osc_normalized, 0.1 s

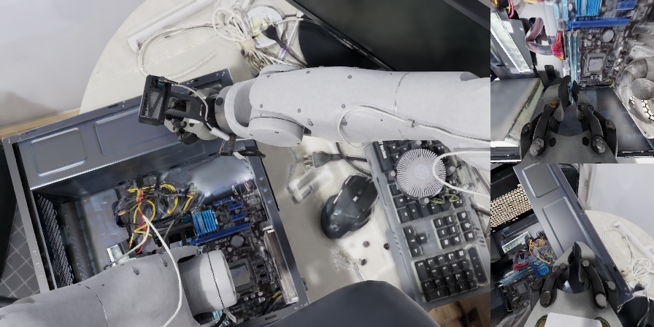R 548 17 207, 42 61 -67, 82 -57 0, 0. L 283 77 116, 6 -1 -100, -13 -99 0, 1. Camera 204 38 1277, 20 -10 -97, -43 -90 0

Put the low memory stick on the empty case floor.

[0.000, -0.002, 0.000, 0.000, 0.000, 0.000, 1.00, 0.009, 0.008, 0.001, 0.001, -0.003, 0.002, 1.00]
